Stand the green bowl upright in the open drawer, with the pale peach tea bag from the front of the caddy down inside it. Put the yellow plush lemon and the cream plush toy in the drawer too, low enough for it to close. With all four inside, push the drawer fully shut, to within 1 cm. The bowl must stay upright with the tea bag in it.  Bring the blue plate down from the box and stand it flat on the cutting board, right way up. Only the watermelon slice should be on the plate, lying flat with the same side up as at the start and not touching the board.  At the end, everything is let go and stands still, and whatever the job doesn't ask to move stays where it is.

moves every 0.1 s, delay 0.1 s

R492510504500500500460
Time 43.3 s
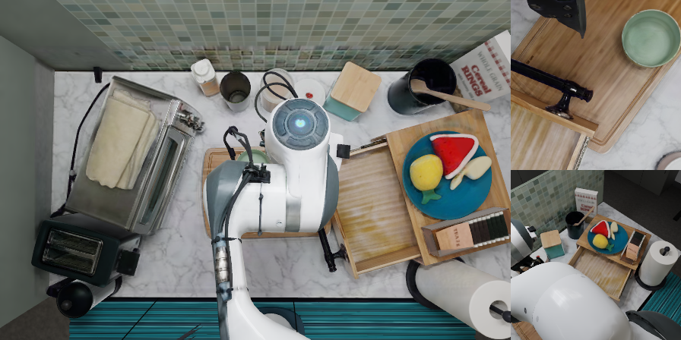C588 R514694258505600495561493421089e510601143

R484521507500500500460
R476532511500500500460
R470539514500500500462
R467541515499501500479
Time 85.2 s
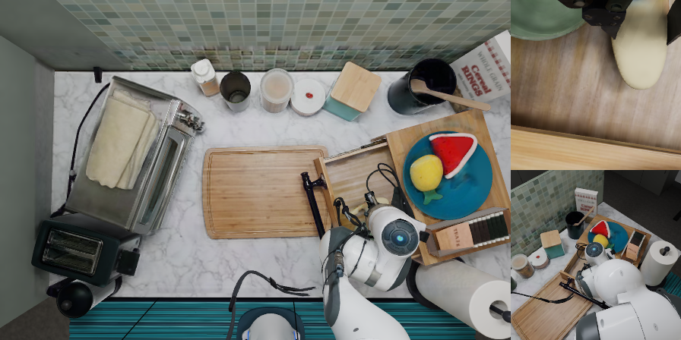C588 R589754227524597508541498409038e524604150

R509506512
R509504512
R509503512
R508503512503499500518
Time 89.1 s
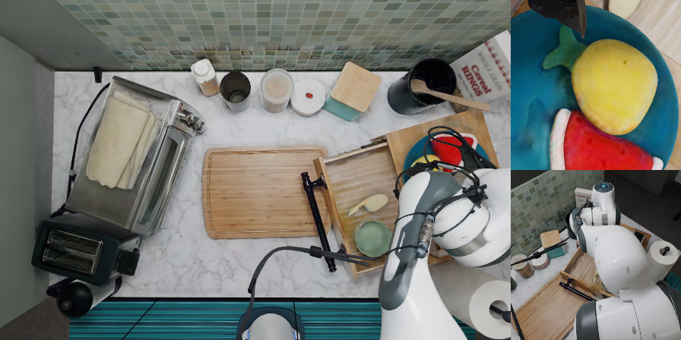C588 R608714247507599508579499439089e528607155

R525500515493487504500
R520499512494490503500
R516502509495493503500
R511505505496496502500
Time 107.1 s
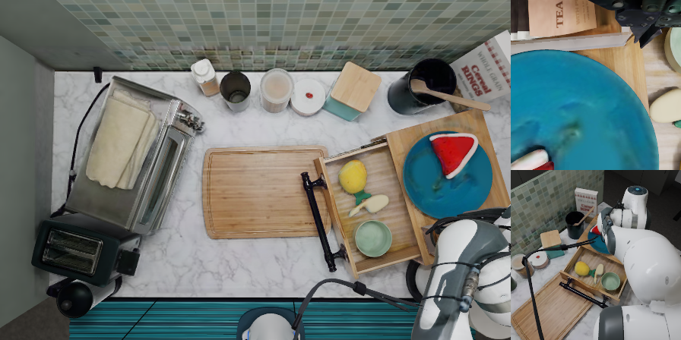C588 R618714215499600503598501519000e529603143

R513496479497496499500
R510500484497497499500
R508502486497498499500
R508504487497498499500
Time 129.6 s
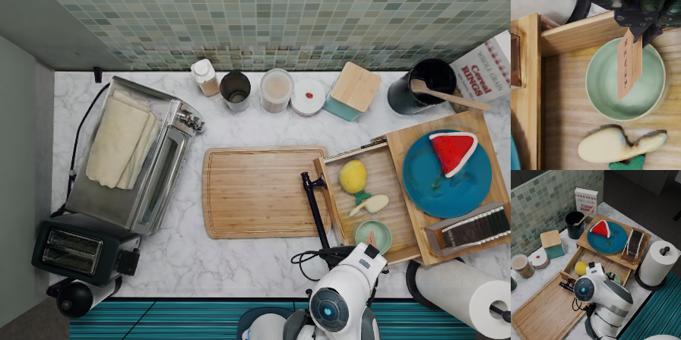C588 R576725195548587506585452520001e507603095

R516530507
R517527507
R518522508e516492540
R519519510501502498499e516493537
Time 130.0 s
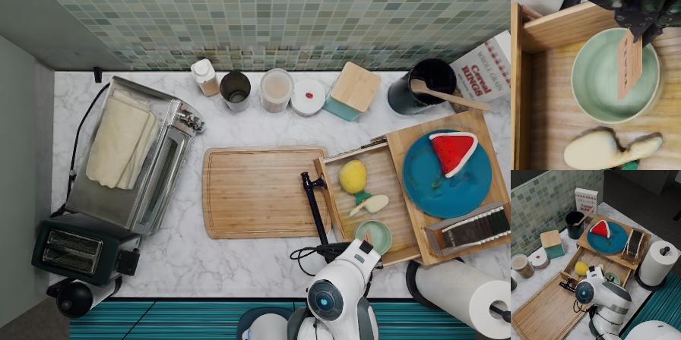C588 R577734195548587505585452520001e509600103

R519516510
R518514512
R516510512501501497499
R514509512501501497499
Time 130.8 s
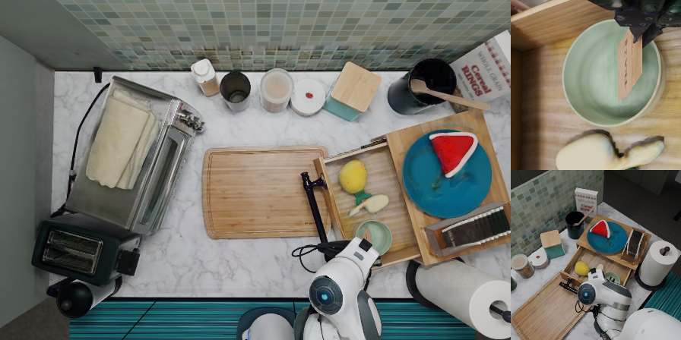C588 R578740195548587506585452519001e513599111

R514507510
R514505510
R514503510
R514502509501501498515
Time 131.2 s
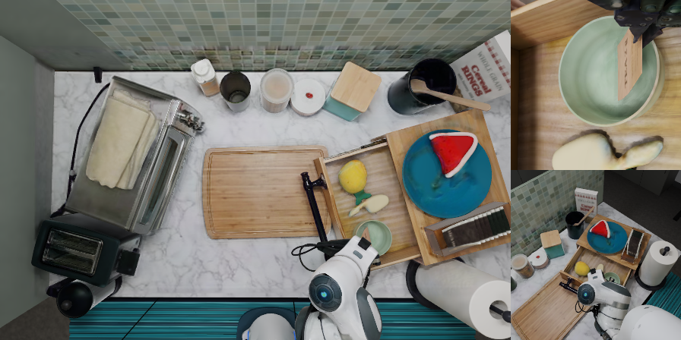C588 R579742195548587505585452519001e513598113

R514503509501501498515
R513503509501501498514
R513503509
R513503509
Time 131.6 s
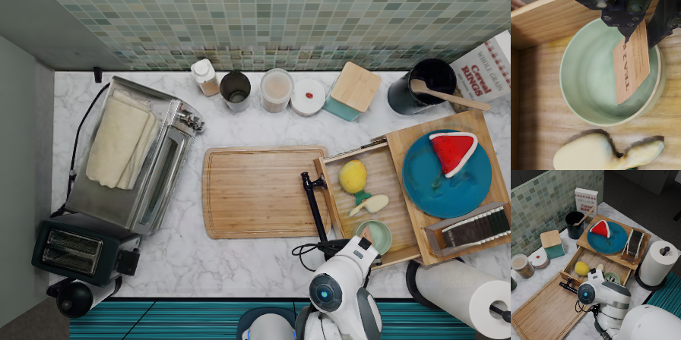C588 R579742195548587505585452519016e513598113

R513503509
R513503509
R512504507
R508505504
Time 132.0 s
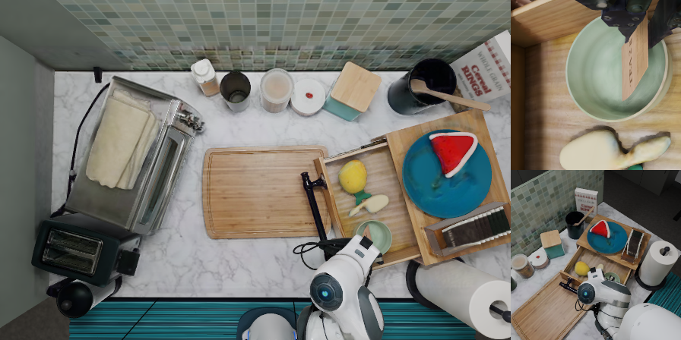C588 R580741197549587506585450519016e514598114

R504505501
R501503500
hold
hold
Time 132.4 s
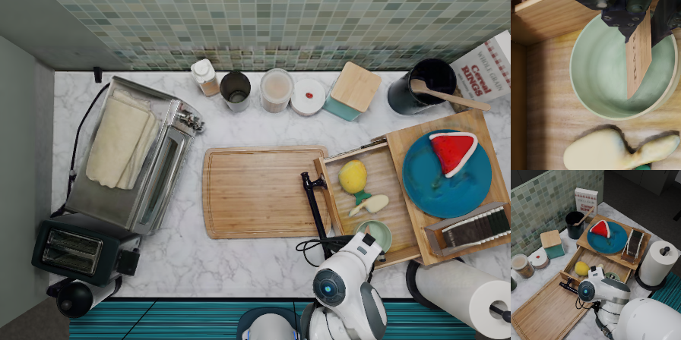C588 R582742198550587505585450518016e515598117

hold
hold
R495491499
R490482499
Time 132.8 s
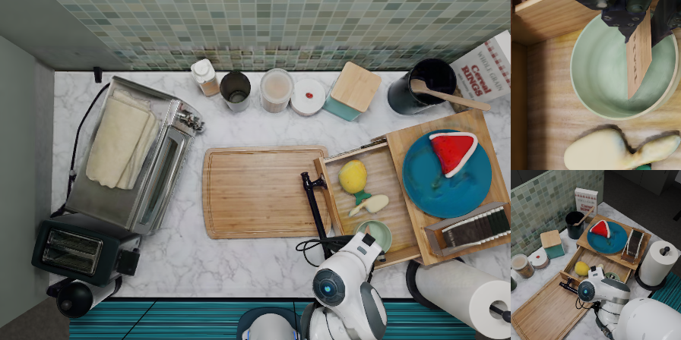C588 R582742198550587506585450518016e515598117

R484470498
R479459496
R469455499500498498484
R458457501501497497484
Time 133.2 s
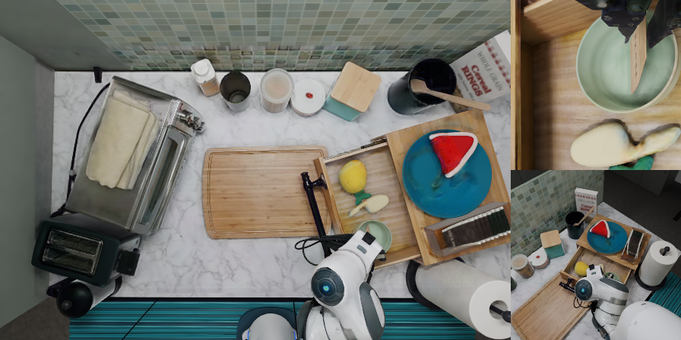C588 R581737200551586506584449517015e513599113

R453466500501496498485
R449480503501495497500
R450491507502495497500
R450499510502496496500
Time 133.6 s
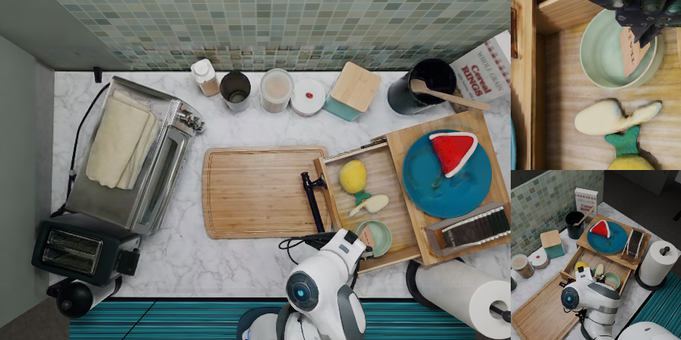C588 R570728204554583511581445520000e509600103

R462502504501498497500
R468509505501498497500
R475515505500498497500
R478520507500498496500
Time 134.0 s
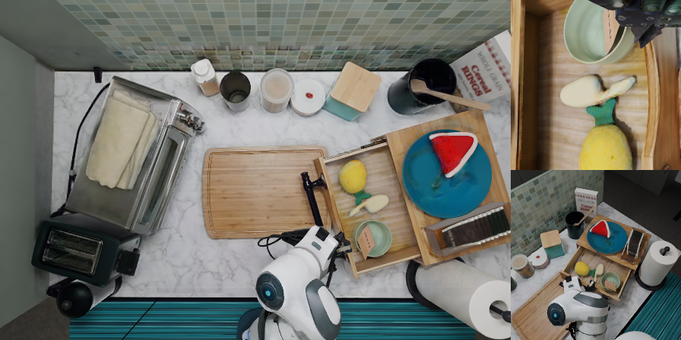C588 R559729209557581516578441521000e508600103

R479522508500498496500
R485523506e508495530
R492521504e509496527
R498517504
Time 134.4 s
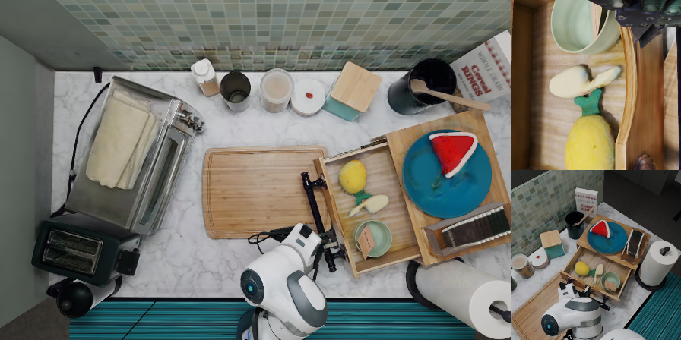C588 R554734211559578518575438522000e508599109

R501514504
R502512503
R502511503
R502511502
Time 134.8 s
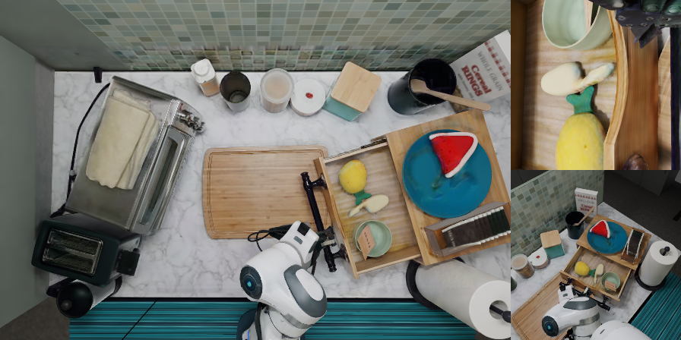C588 R554738211560578518575438523000e509598115

R502510502
R502507501
R502505501
R502502500
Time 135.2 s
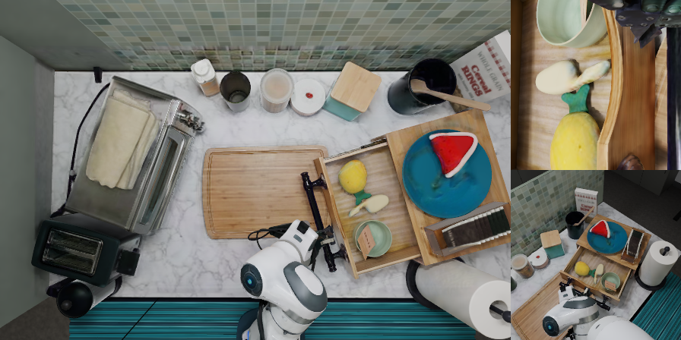C588 R554741212560578518575438523000e510598118

R502501500
hold
hold
hold
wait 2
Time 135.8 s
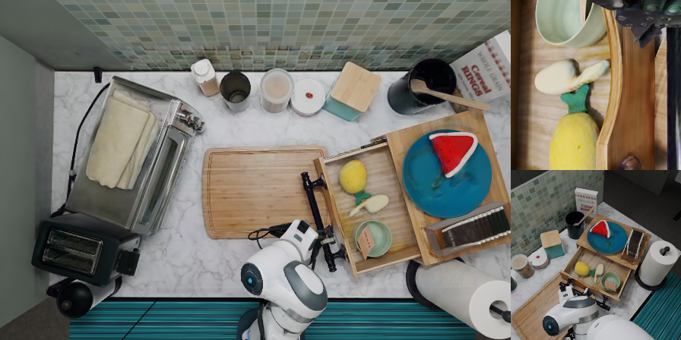C588 R554741212560578518575438523000e510598119

hold
hold
hold
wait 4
R504508503
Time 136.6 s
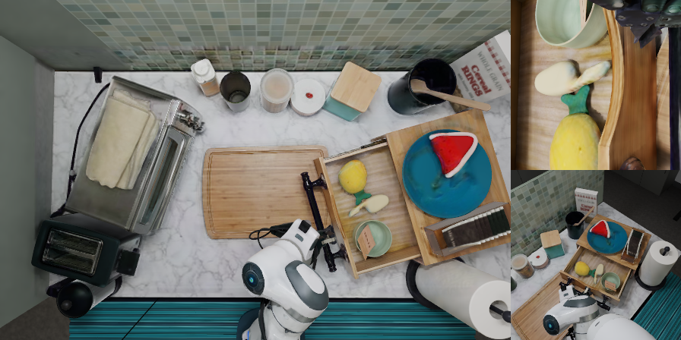C588 R555741212559578518575438522000e510598119

R509515505
R515517506
R519516506
R527511508
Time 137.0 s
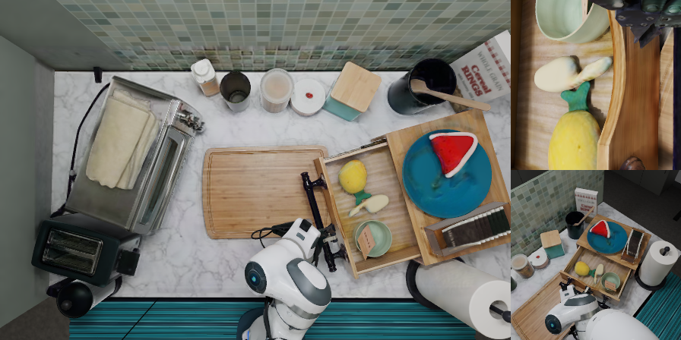C588 R557744213560578519574437524000e511598123

R534506510
R543502512
R550499513
R541499511
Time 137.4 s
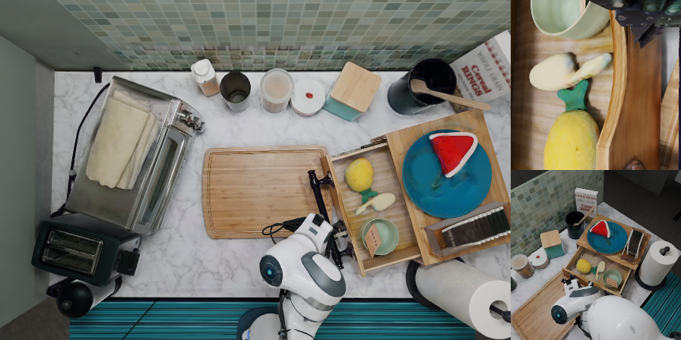C588 R565746215559579519575438524000e514598130

R543499511
R544499512
R536499510
R541499511
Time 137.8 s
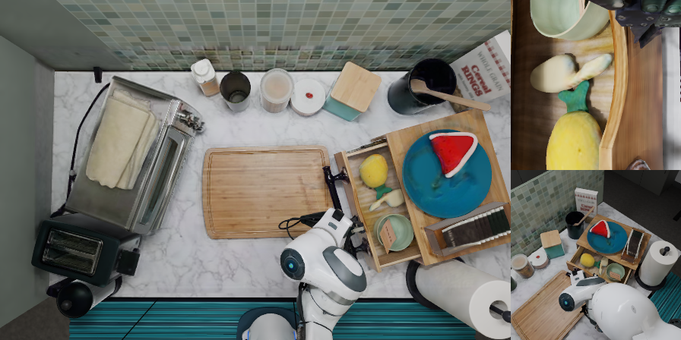C588 R576746219559579518576438522000e517599135

R544499512
R537499510
R541499511
R543499512
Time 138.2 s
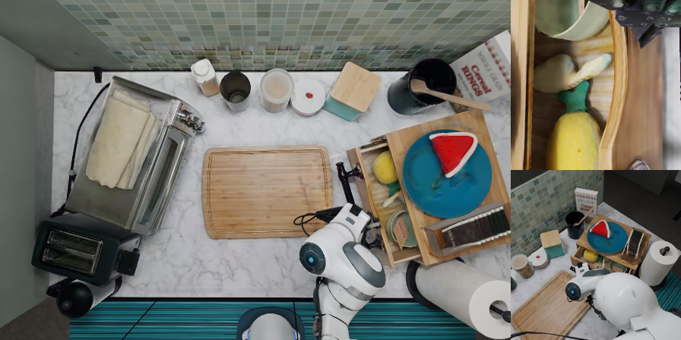C588 R587746222559579518576438522000e520601140

R537498511
R537498511
R534498510
R531498509
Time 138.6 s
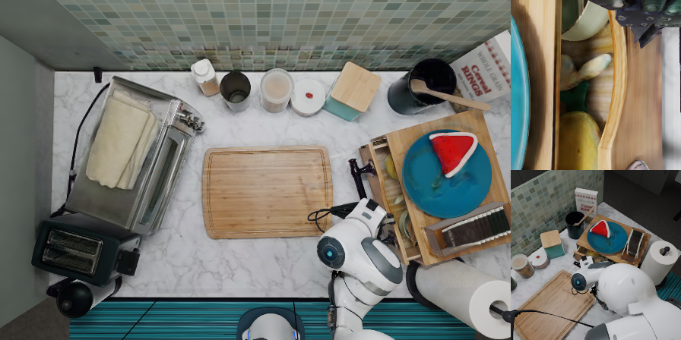C588 R596746224559579518576438522000e524602144

R524498507
R521497507
R518497506
R517496506
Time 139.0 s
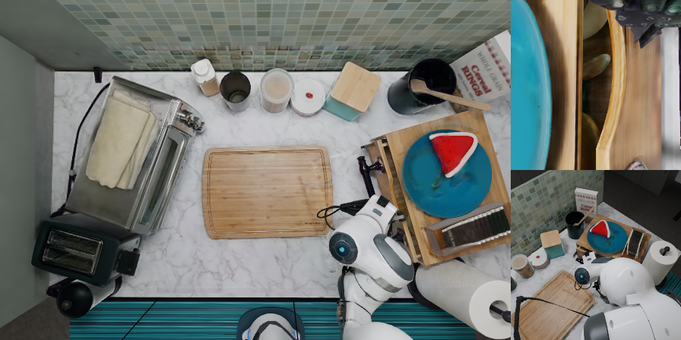C588 R602747226559579517576438522000e526604148

R514496505
R513496505
R513496504
R514496505
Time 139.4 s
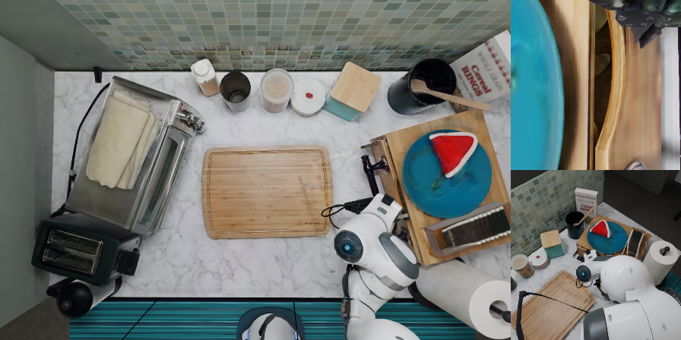C588 R605747227559579517575438522000e527604149

R515496505
R513496504
R510496504
R508495503
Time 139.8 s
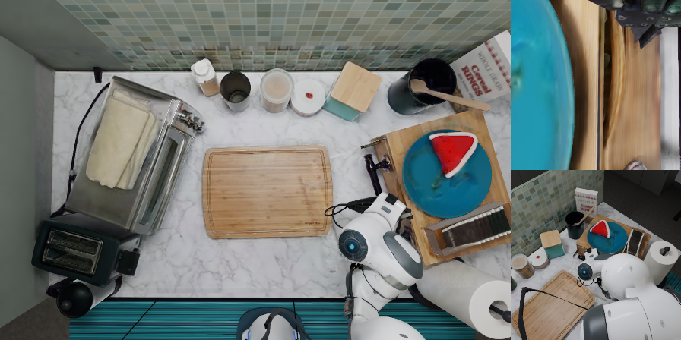C588 R607747228559579518575438522000e528605150

R508494503
R508494503
R508494503
R508494503
R508494503
R508494503
R500485500
R491476498
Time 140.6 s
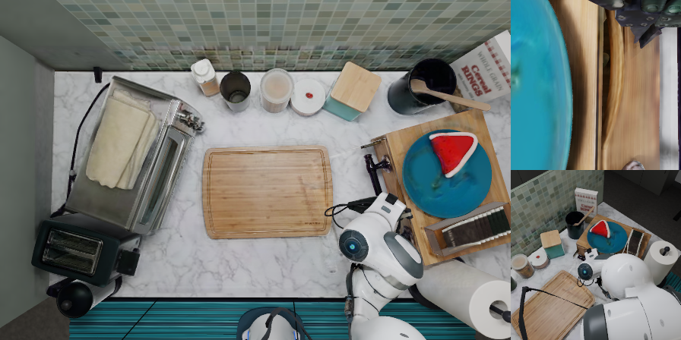C588 R607747228559579518575439523000e528605150

R479462494
R467448491501500498500
R465443487504495494500
R465445482505490490500
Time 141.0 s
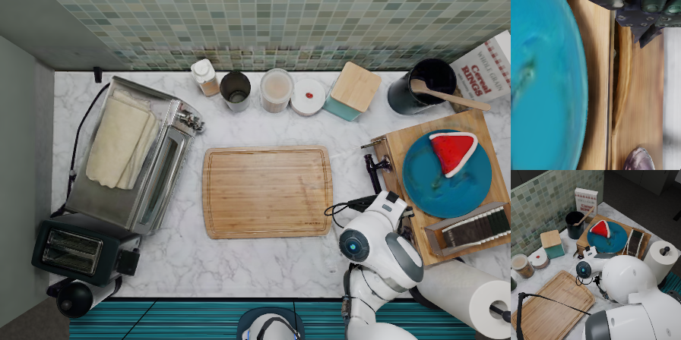C588 R605741230559578520574438524000e526603146

R474455479507487486522
R484463480508487485522
R492469484509487484522
R498472488510487484509
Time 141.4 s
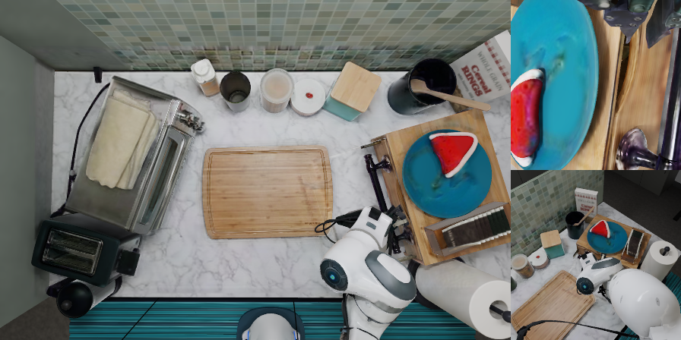C588 R599730228564569534562428531018e520599133

R503474493510486484500
R505476497511486484500
R505482501509491489500
R502487504507495493500
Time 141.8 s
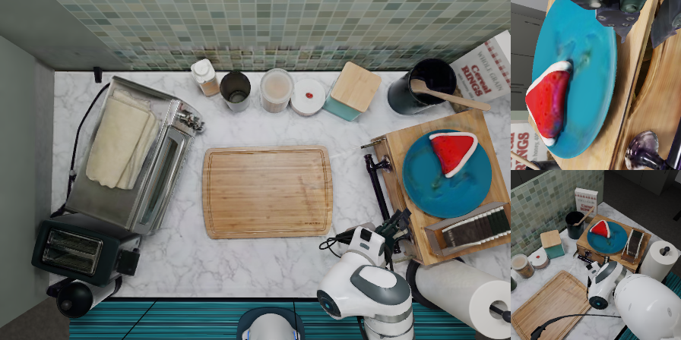C588 R603726226567556548545417535022e519599129

R499490507506498496500
R499493508505499497500
R500496509504499498500
R501499509504500499500
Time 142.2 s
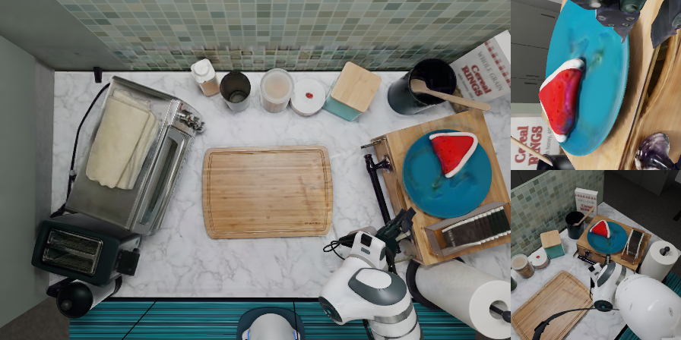C588 R605724227567552552540415534022e519599129

R503501509504500499500
R503501509504500499500
R501500508503500499500
R499499507503500499500
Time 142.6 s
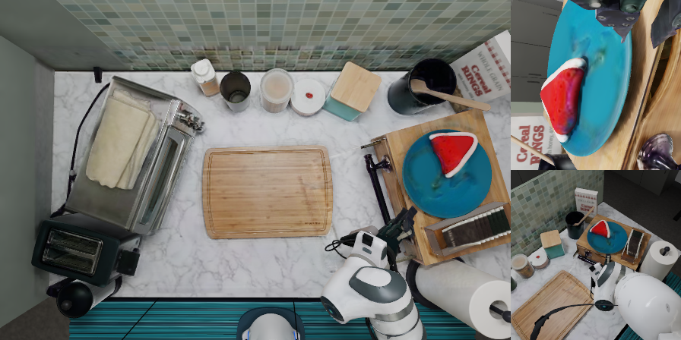C588 R606725228567552553539414534022e520599130

R498497507503500499500
R497497506503500499500
R497496506503501499500
R497496506503501499500
R497496506503501499500
R497497505503501499500
R497497505503501500500
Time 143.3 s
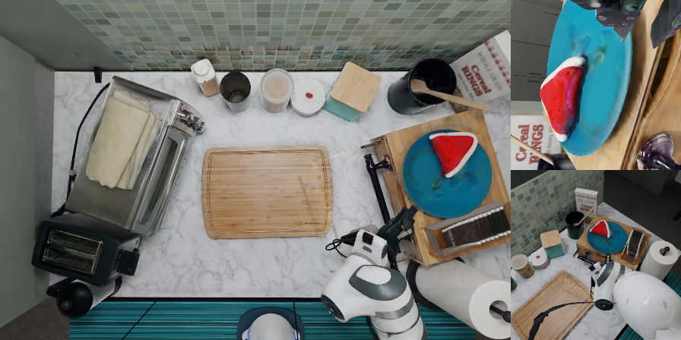C588 R606725229567551553539414534022e520599131

R497498503503501500500
R498499502
R498499502
R498499502
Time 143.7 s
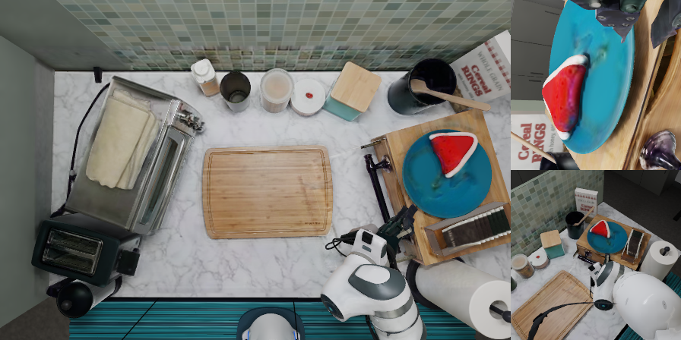C588 R606725229567551554539414533022e520599131

R498499502
R498498502
R498498502
R497499501
R498499501
R498499500
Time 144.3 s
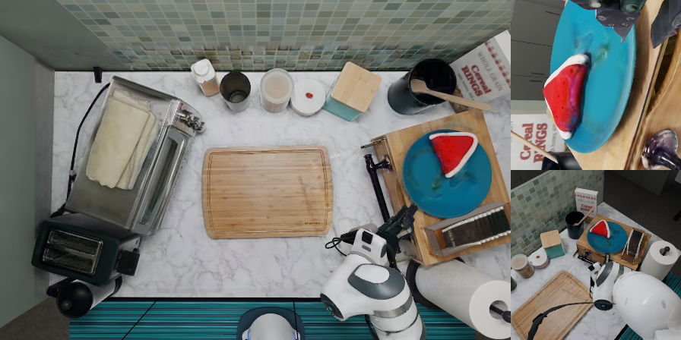C588 R606725230567551554539414532022e520599132

R498499500
R498499500
R498499500
R498499500
R498500500
R498500499
R498501498
R499501497
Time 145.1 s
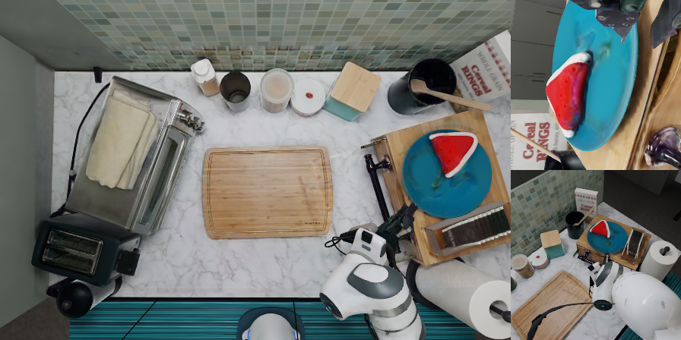C588 R606724230568550554539413531022e520599132

R499501497
R504506505
R509510512
R514514517
R518517520
R518516519
R517515517
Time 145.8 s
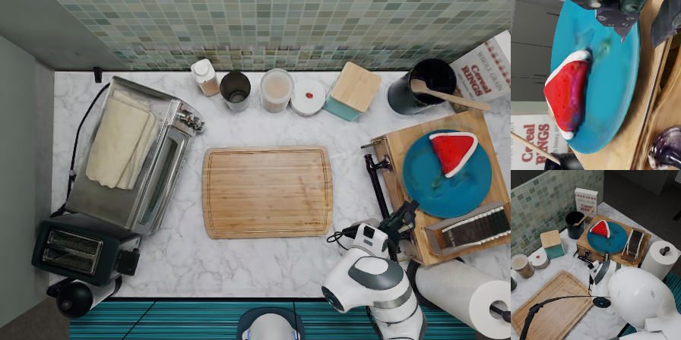C588 R609727233568549554539413530022e522600137

R512510512
R507505508
R504501505
R501500502
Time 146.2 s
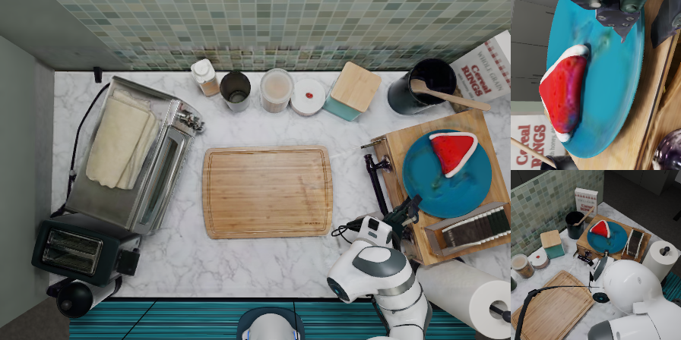C588 R612730236568549554539413531022e524602143

R500500501500499501478
R500500501500499501478
R500500501500499501478
R500500501499499500494
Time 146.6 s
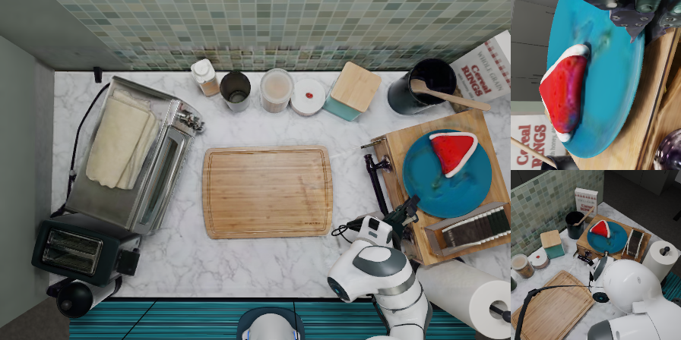C588 R612730237568549554539413530005e524602144

hold
R501499502
hold
R500499502
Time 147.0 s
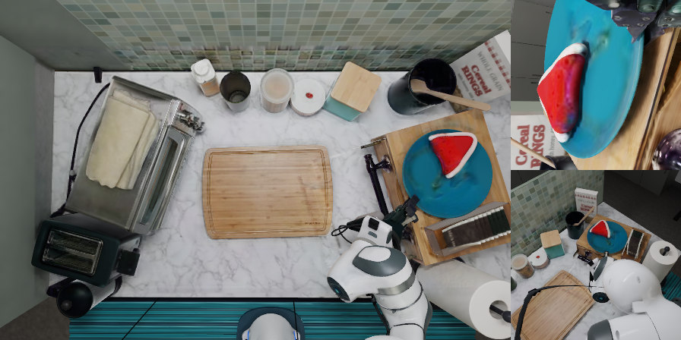C588 R612731237568550554539413531004e524602143

R500499502
R501499502
R500499502
R500491502
R500483502
R500471502
R500459501
R500461499
R499467497
R498476495
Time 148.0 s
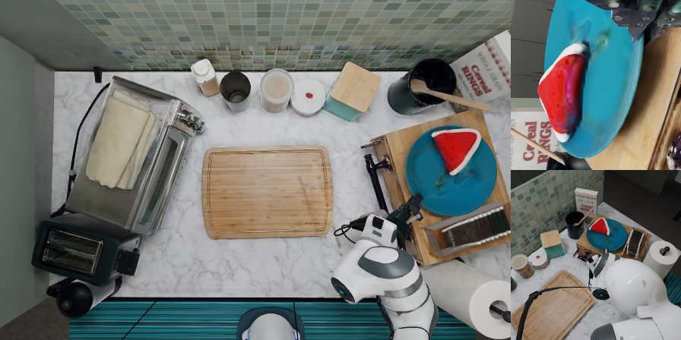C588 R613725238568550554539413531004e524601141

R498484495
R498488494
R498488494
R498488494
R498488494
R498488494
R498488494
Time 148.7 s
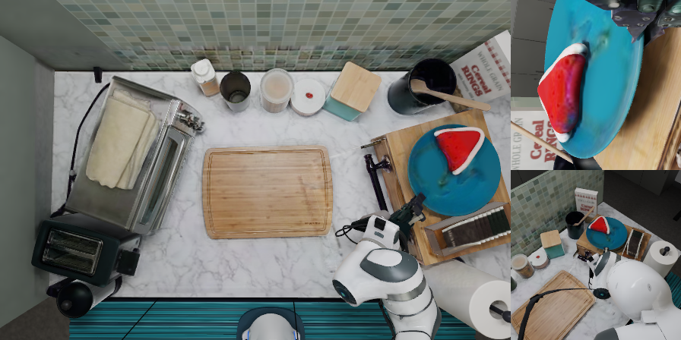C588 R613723238568550555539413531004e523601139

R498488495
R498490495
R499494495
R499498495
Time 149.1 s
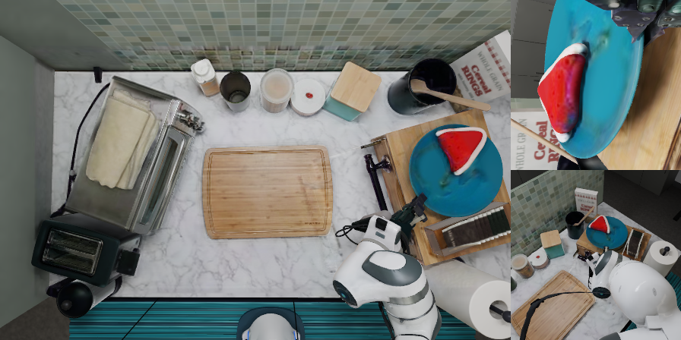C588 R613720238568550554539413531004e522600137

R500500496
R500501496
R500501497
R500501497
R500500497
R500500497
R500500497
R500500497
R500500497
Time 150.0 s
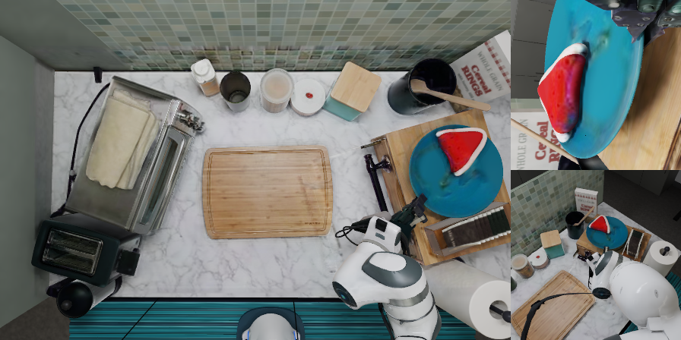C588 R612720238568550554539413531004e522600137

R500500497
R500500498
hold
hold
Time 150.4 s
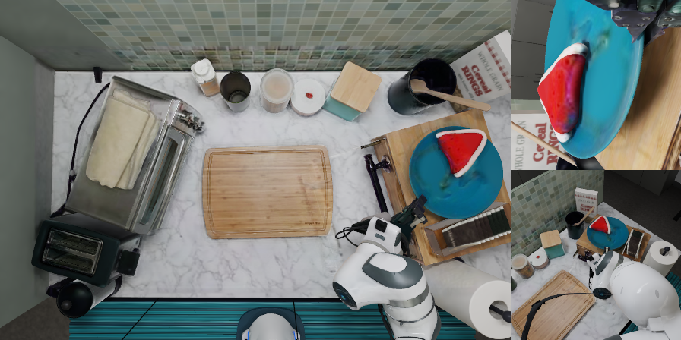C588 R613721237568550554539413532004e522600136

hold
hold
R485499497
R471499493
R458499489
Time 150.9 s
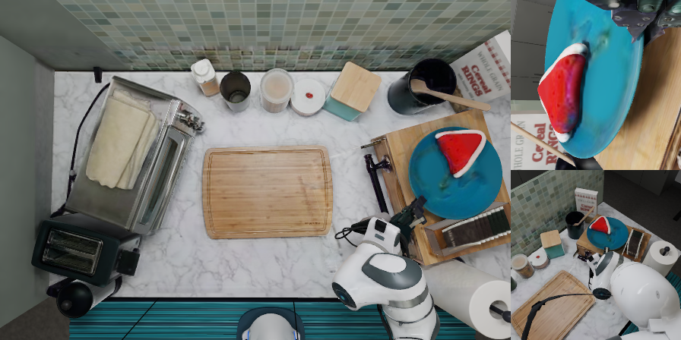C588 R611721236568551553539414532004e522600135

R452496487
R450494485
R462493488502499498496
R462493489502499498496
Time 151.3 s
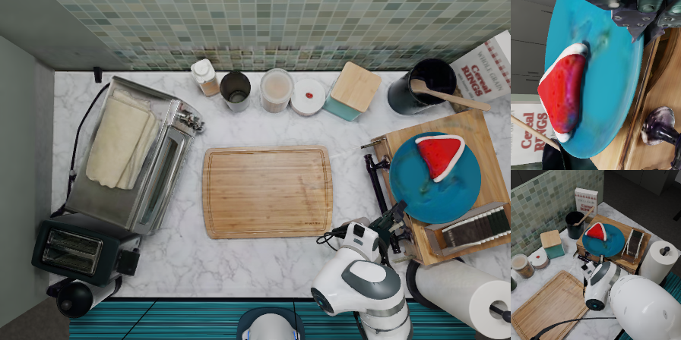C588 R598722233567552553541415533004e518599128

R462493489502500498496
R457494489502500497496
R464493492502500497496
R462493492503500497496
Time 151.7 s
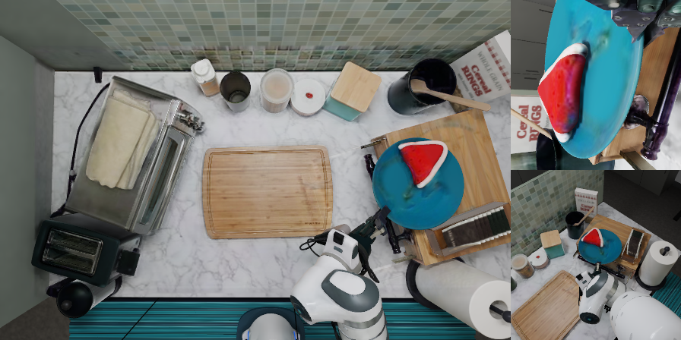C588 R586722229567553553541415533004e514598120

R462492491503500498496
R457492490502500498496
R465491493502500498496
R463491493503499497496
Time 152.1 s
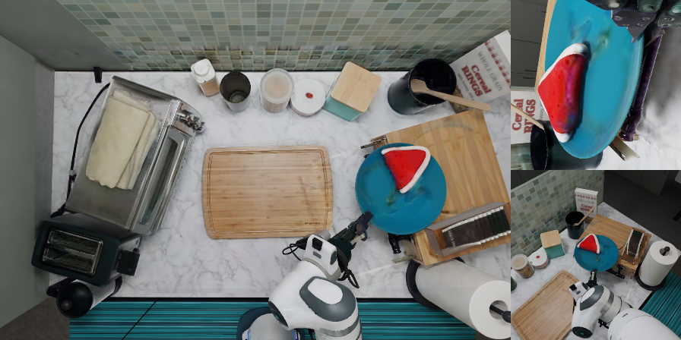C588 R575723225567553553541415533004e510598113

R461492493503500497496
R456495493503500497496
R463494496503499497496
R462496498503499497496
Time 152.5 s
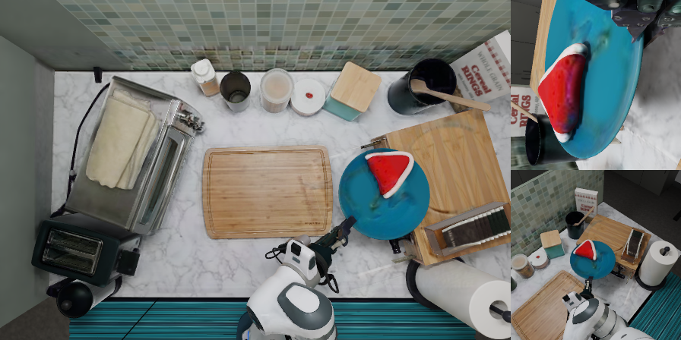C588 R563723222567553552541415533004e507600106

R461499499503500498496
R456501501503500498496
R463500503503500498496
R462503506503500498496
